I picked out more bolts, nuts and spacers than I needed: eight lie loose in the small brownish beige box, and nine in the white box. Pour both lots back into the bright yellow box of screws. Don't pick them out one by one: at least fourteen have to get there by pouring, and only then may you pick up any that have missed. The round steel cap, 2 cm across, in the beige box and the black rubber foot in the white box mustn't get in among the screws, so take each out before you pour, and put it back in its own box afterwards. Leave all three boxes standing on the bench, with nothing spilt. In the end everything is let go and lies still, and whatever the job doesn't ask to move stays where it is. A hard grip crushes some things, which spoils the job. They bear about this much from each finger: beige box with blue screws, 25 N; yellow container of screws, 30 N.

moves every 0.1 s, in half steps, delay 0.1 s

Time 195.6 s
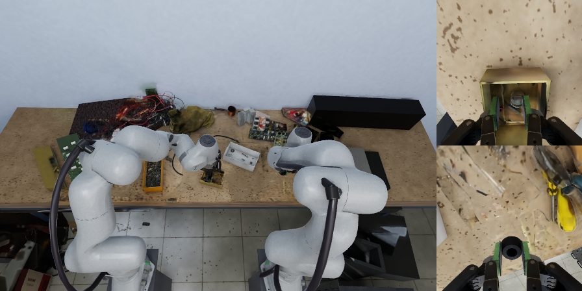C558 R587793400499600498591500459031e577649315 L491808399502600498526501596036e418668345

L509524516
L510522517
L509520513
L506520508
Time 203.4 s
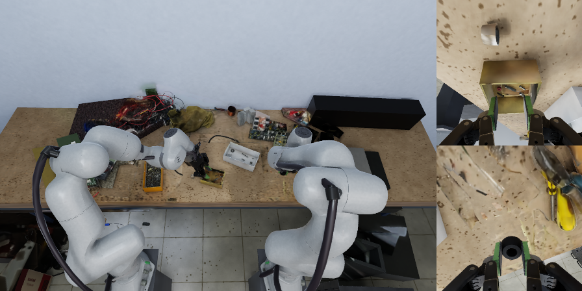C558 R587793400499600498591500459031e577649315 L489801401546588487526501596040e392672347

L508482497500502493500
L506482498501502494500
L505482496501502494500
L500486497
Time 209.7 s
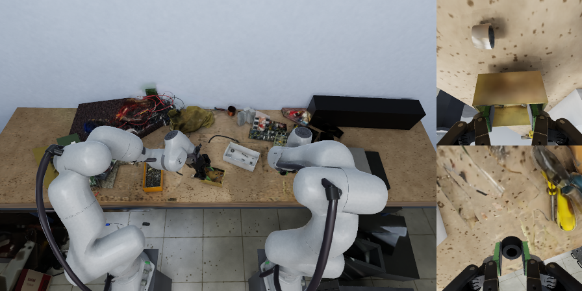C558 R587793400499600499591500459031e577649315 L491800400547587485528502596051e393672348

L484376502480498534500e562418425
L469402508477498544500
L461420514476500545500
L444440518478500541500
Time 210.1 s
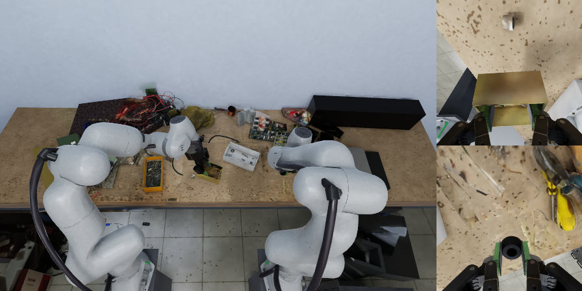C558 R587793400499600499591500459031e577649315 L485785398527593475526518595051e399662339

L428458523477502534500
L424474525480502527500
L417484526480502524500
L416488524481502521500
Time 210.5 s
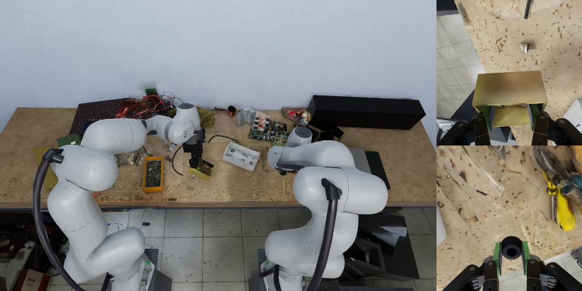C558 R587793400499600499591500459031e577649315 L473778400508594466521531593051e404660336

L415490522481504521500
L440494519485504513500e502518523
L440496519485504513500e502520526
L434496518483506515500
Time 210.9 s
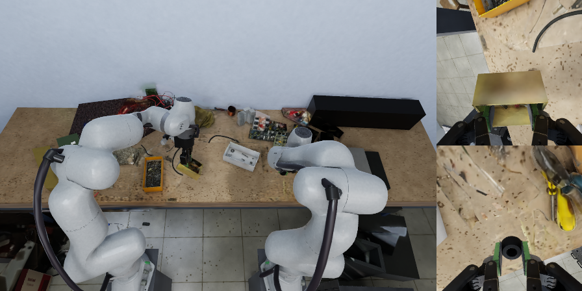C558 R587793400499600499591500459031e577649315 L462776401498592461517539591051e404660337

L420494516483508517500
L437496519485506513500
L435500520484506512500
L430504519483506515500
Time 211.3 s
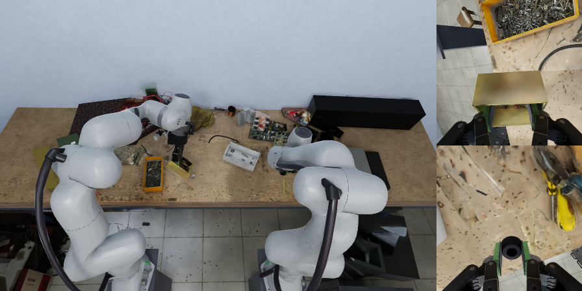C558 R587793400499600499591500459031e577649315 L450774402487589457513545588051e405661338

L420506519480506517500
L440512519481506511500
L440514519481506511500
L435518520479506512500e501542549
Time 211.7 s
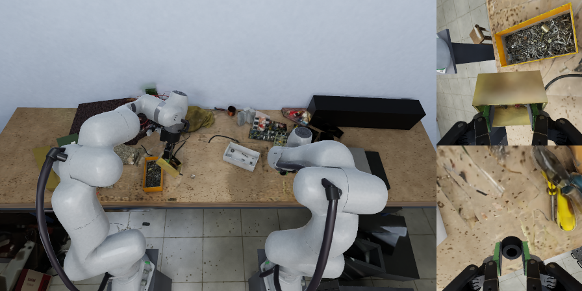C558 R587793400499600499591500459031e577649315 L436771404475584452508551586051e405662339

L422516519477506516500
L437518519479506512500
L435520520479508512500
L431520521478508514500
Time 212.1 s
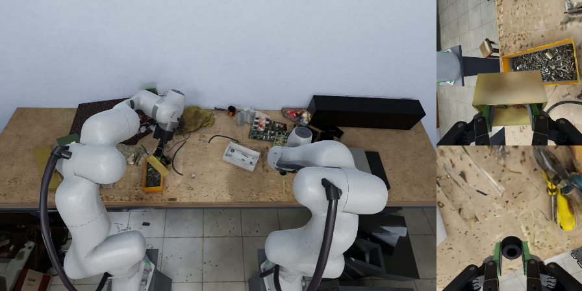C558 R587793400499600499591500459031e577649315 L425770405466579448502555583051e406664342

L418522520476508518500
L437524519478508511500
L434528521475506516500
L428528520472508523500
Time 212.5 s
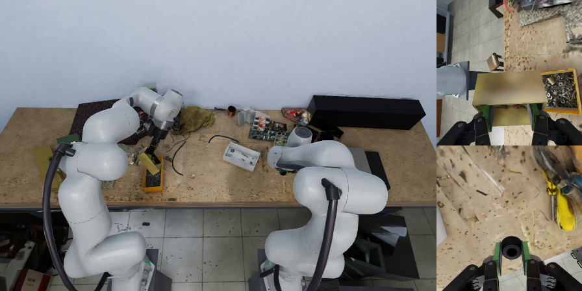C558 R587793400499600499591500459031e577649315 L412769407455570445495560580051e406668346

L440528519474506519500
L454536521472506526500
L462540520471504531500
L484546519468502538500
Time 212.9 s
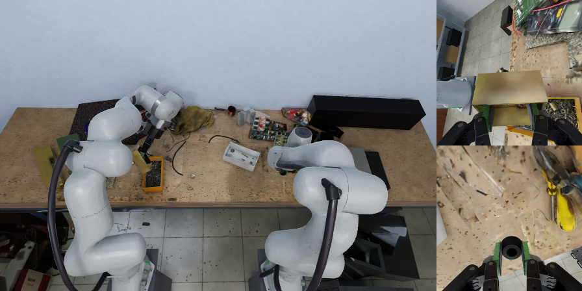C558 R587793400499600499591500459031e577649315 L403768409445559441487564576051e407673351

L507554520467500544500
L525554517472498547500e582646579
L534552513479496550500
L536546506489498550500
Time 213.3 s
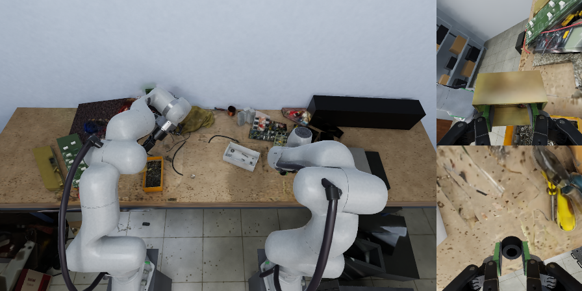C558 R587793400499600499591500459031e577649315 L404769411431535437470565569051e417686359

L534536503498500548500
L532532496504502546500
L527530493507504547500
L526530488508506549500
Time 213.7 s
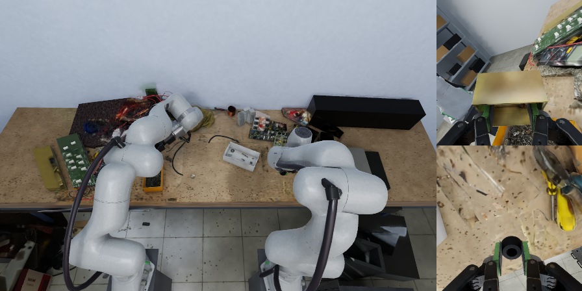C558 R587793400499600499591500459031e577649315 L409770411424521439457553573051e426696362

L528532487506508550500
L529532486504510549500
L529530486502512548500
L520532490499508536500
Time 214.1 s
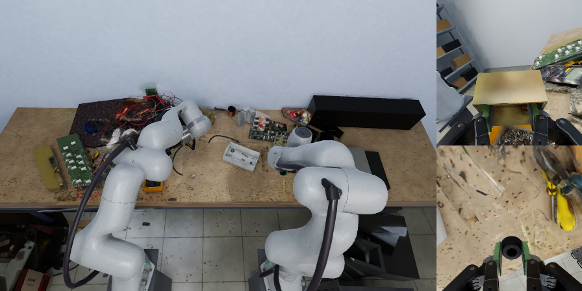C558 R587793400499600499591500459031e577649315 L415769409416505446449531581051e435701362

L516532491498508531500
L510530490497506527500
L507528490497506527500
L507530490495504524500e532554499
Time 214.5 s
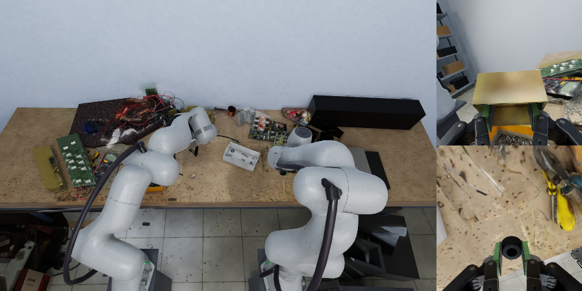C558 R587793400499600499591500459031e577649315 L418768408413495450450520584051e440705361

L509532491492504523500e536564499
L511536492490504527500
L513538491488504528500
L509540491488502521500
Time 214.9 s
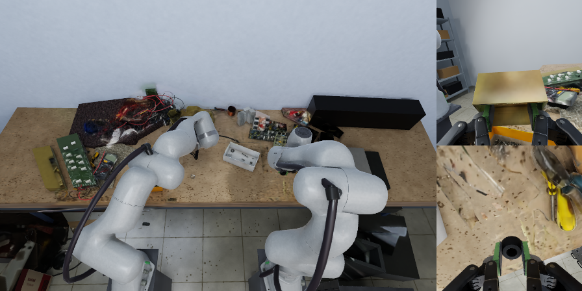C558 R587793400499600499591500459031e577649315 L421767408412485454452511587051e444708360

L503542493488498514500
L496538495490496507500
L492534496490494503500
L492532496490494503500
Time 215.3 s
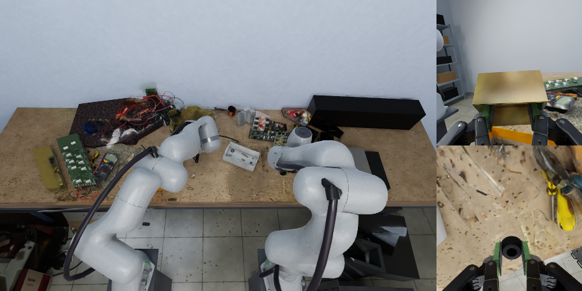C558 R587793400499600499591500459031e577649315 L422769407413481456453509588051e447712360

L492532496488494501500
L493532493488494501500
L494528495488496501500
L495520496493496500500
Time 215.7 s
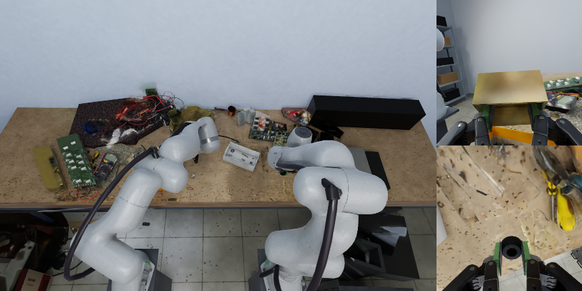C558 R587793400499600499591500459031e577649315 L421771407414478455452511587051e447715360

L499508498
hold
L502492503
L501490502
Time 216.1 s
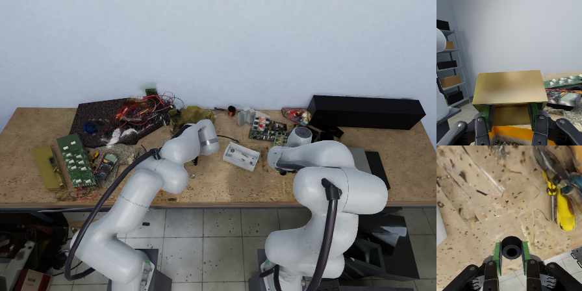C558 R587793400499600499591500459031e577649315 L421774407414477454450512586051e447718361

L500494500
L499494498
L499496498
L499496498
L498496497
L498498497
L498498497
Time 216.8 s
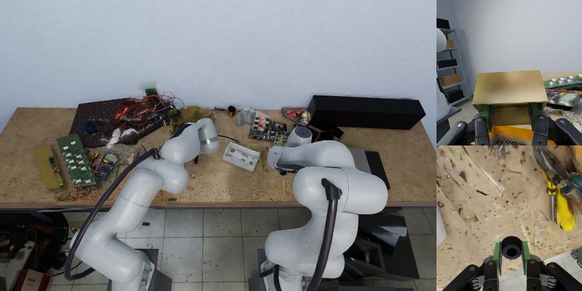C558 R587793400499600499591500459031e577649315 L421773407414478453450512586051e447718360

hold
hold
hold
hold
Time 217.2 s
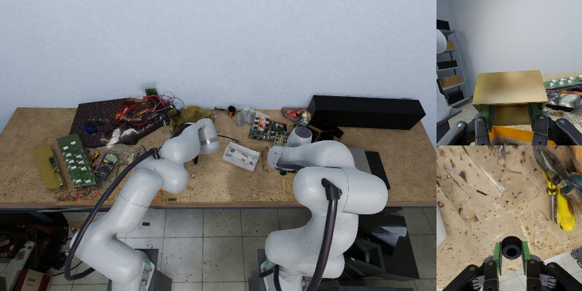C558 R587793400499600499591500459031e577649315 L421772407414477454450513586051e446717360

L500504503
L500504503
hold
hold
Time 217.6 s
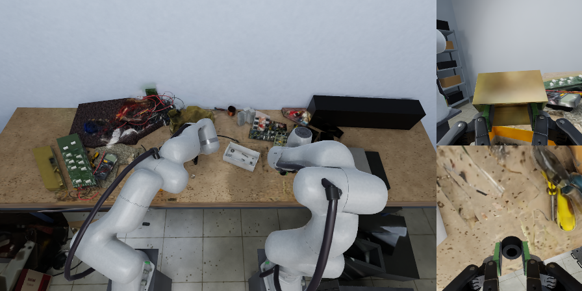C558 R587793400499600499591500459031e577649315 L421772407414478454451513586051e446716360

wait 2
L493496497501502487500
L486492498504504475500
L477486492506504461500
L468478486506502451500
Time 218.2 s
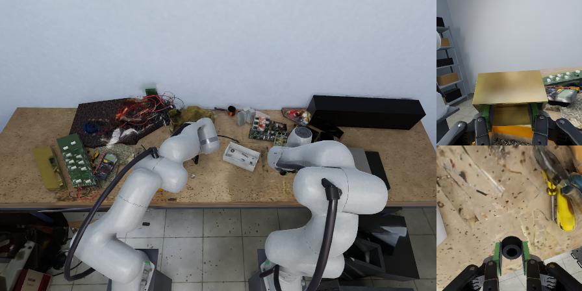C558 R587793400499600499591500459031e577649315 L420773408411485457455516588051e444710360

L469478478507502445500
L473480473509502444500
L488488469509502444500
L503496466507502445500
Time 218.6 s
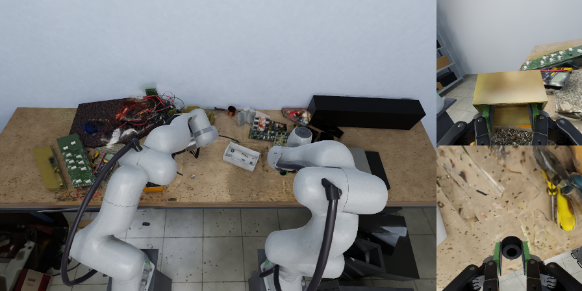C558 R587793400499600499591500459031e577649315 L416771409410513459463524590051e436692357

L524502468506502446500
L540508471506504446500
L562508473504504445500
L577504476503504443500
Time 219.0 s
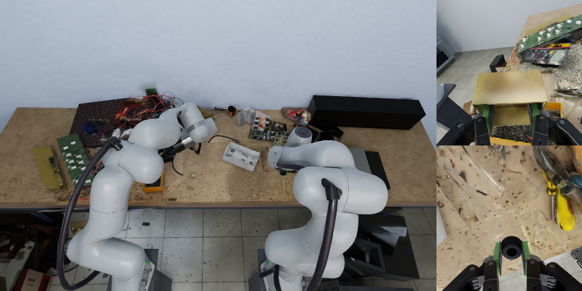C558 R587793400499600499591500459031e577649315 L422772406416539463472528592051e430677350

L588498478503504446500e483434446
L593494482503504446500e486440446
L569492487502504459500
L572492487501504460500
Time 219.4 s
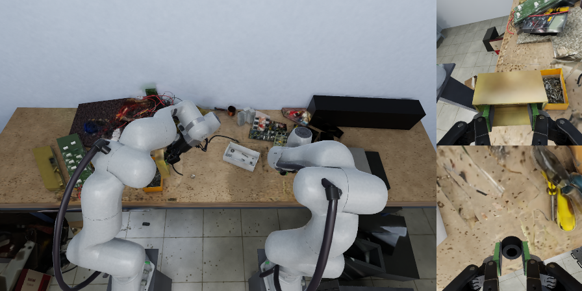C558 R587793400499600499591500459031e577649315 L433772404426558466481531593051e427669344

L579496487501504457500
L568500488500502463500
L572500490502502462500
L579500490501502457500
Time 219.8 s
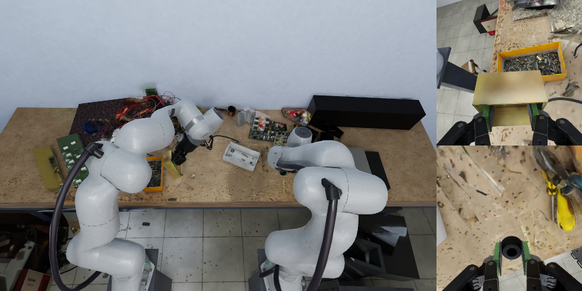C558 R587793400499600499591500459031e577649315 L445772402438573470491531595051e426664339

L569500492500502463500
L574498493501502460500
L582498494501502457500
L572500494502502462500
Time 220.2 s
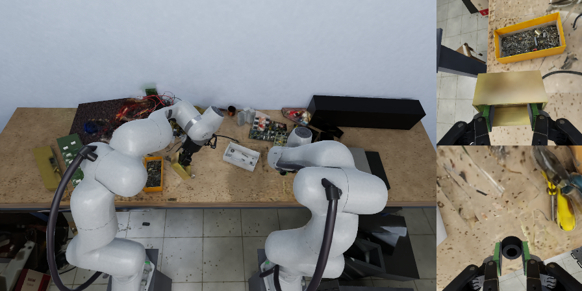C558 R587793400499600499591500459031e577649315 L457773401453584473498530595051e424661335

L576500496503502460500
L582502494504504458500
L574500496502504462500
L576502496502504459500
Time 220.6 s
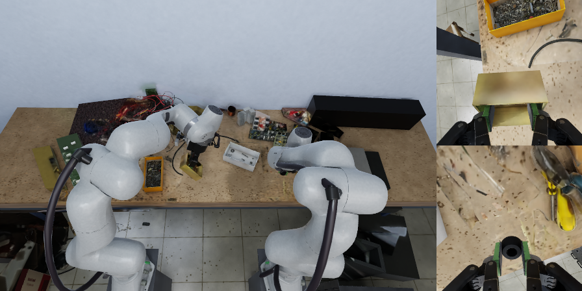C558 R587793400499600499591500459031e577649315 L469775400469592477506526596051e423659332

L582506497503504453500
L583510499503504446500
L577512501504504445500
L563514501506504444500
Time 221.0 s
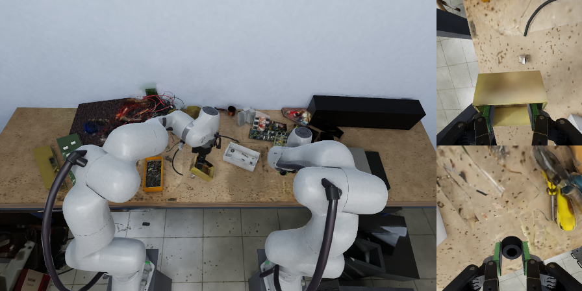C558 R587793400499600499591500459031e577649315 L481778399491597479514522596051e421657330

L552516504506504444500
L538518505509504444500
L527518507509504444500e479490488
L517524510509504444500
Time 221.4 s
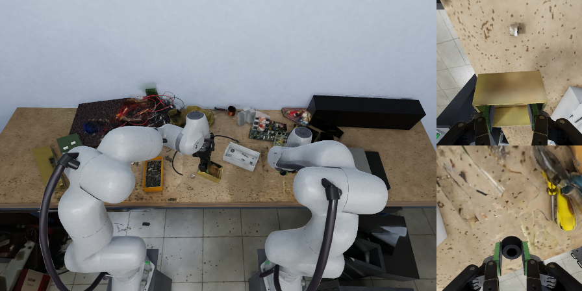C558 R587793400499600499591500459031e577649315 L488783399519597482522514597051e417656329

L509528513510506446500
L508546514509504454500
L510560517506502461500
L519562519504500468500
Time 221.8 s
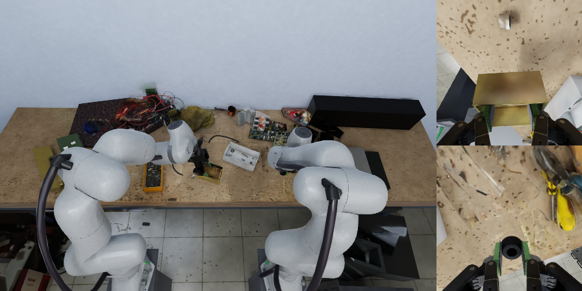C558 R587793400499600499591500459031e577649315 L487790398539591486528503596051e413656331

L528562522500500476500
L532554524499498481500
L532544524498498487500
L530528528499498488500
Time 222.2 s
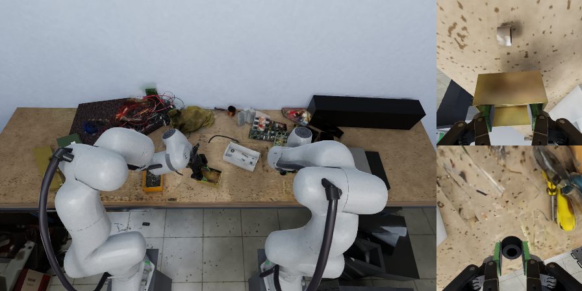C558 R587793400499600499591500459031e577649315 L487801397545588486528501596051e410661338

L527520530500498490500
L526516533500498490500
L524516532500498493500
L524516532500498493500
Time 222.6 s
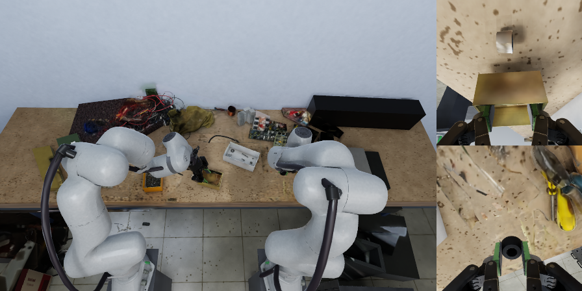C558 R587793400499600499591500459031e577649315 L487804396546588486528501596051e409663341

L522518534500498493500
L521520532500500493500
L521518532500500493500
L521514532501500494500
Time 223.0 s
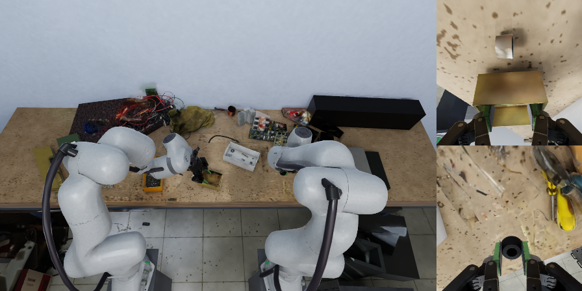C558 R587793400499600499591500459031e577649315 L487806396546587485528501596051e409665343

L521510532
L521506532
L521502532
L520502530501498494485
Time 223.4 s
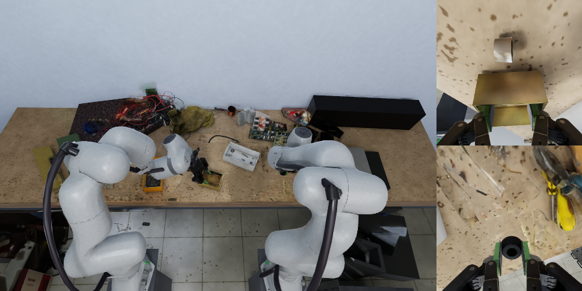C558 R587793400499600499591500459031e577649315 L488807397547587486528501596051e409666344

L517504527499500496485
L513504518499500496486
L507504510
hold
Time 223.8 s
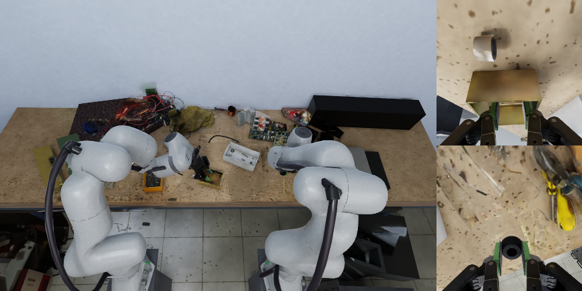C558 R587793400499600499591500459031e577649315 L490808401549586486528500596036e409668346

hold
L500500500
L500500500
hold
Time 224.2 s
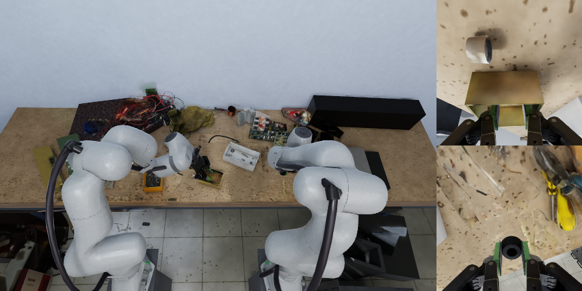C558 R587793400499600499591500459031e577649315 L491808401549586486528500596036e409669347

hold
hold
hold
L498482497
L498462494
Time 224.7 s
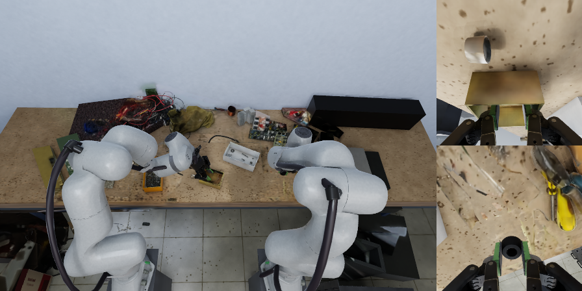C558 R587793400499600499591500459031e577649315 L491808401549586486528500596036e409668347

L506428501499500498500
L513394508
L529398526499502496500
L542414541498502494500
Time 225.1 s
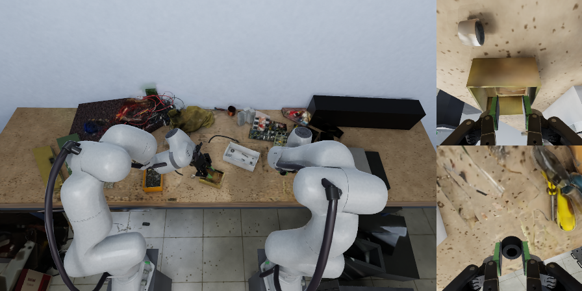C558 R587793400499600499591500459031e577649315 L493801403550585484530500595036e409667345

L554440550497504492500
L543468538495502494500
L550486545494502495500
L559498554494502495500
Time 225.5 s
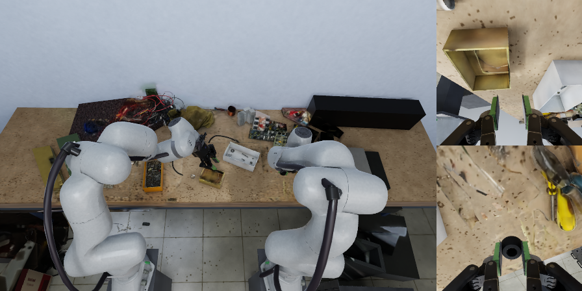C558 R587793400499600499591500459031e577649315 L500791410552583482534499594036e411667345

L570500565494502492500
L559500554494500492500
L563502556494500492518
L562504559493500493518
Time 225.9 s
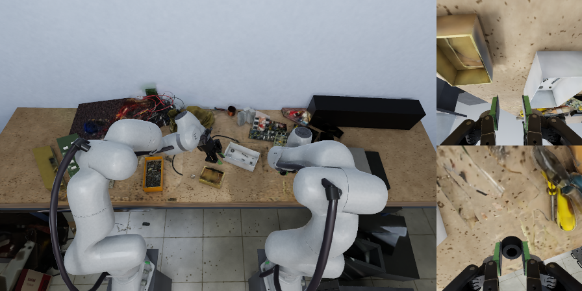C558 R587793400499600499591500459031e577649315 L507791416554582480536499593037e413672350

L568500567493502493517
L557498555495500494505
L556502553495500494500
L550506545495500494500
